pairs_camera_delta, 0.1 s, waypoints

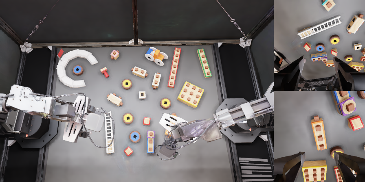R 162 137 813, 2 11 99, -88 -47 8, 56. L -163 119 712, 37 36 86, 24 -93 28, 55. Camera 925, -1 -31 -95

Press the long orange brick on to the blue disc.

R: position x=-10 y=+19 z=+25 rotation rx=+1.1 ry=+0.0 rz=-6.7 | L: position x=-60 y=-25 z=-12 rotation rx=-0.6 ry=-0.6 rz=-7.8 grip=+1
